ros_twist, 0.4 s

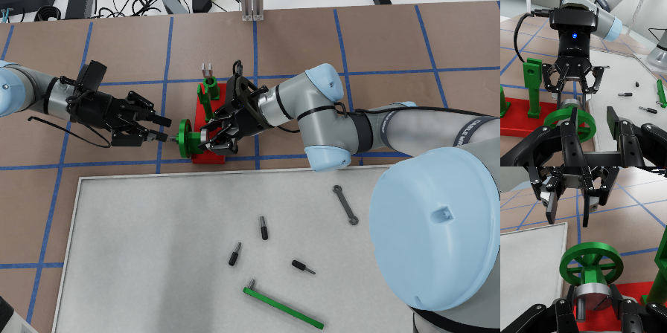R 574 117 69, -4 83 -55, 99 -5 -15, 47. L 559 191 139, -16 -91 -38, -97 7 23, 40. Camera 176 -4 792, 41 2 -91, -2 -100 -4

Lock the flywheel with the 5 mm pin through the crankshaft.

right_twist: {linear: {x: 0.000, y: 0.000, z: 0.000}, angular: {x: 0.00, y: 0.00, z: 0.00}}
right_gripper: {position: 0.006}
left_twist: {linear: {x: -0.081, y: -0.082, z: 0.117}, angular: {x: 0.11, y: -0.09, z: -0.16}}
left_gripper: {position: 0.040}
